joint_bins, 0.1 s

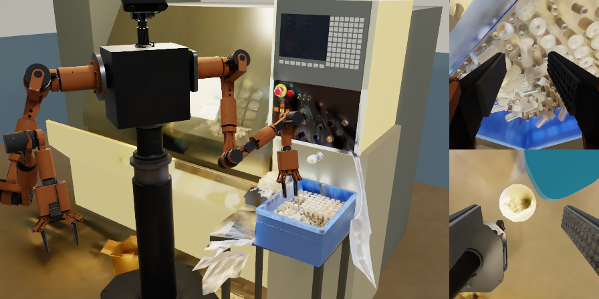R joints 118 -68 -83 -116 29 130 8, 365 -392 288, 25 4 -97, -1 -100 -4, 72. L joints 60 102 3 124 -164 115 -76, 177 551 170, 28 -5 -96, 20 98 1, 42. Torso joints 58. Base. Camera 1555 -471 992, -84 43 -34, 46 89 0

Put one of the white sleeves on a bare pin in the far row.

127 128 128 128 128 126 128 254 125 129 122 128 127 124 129 121 128 128 128 128
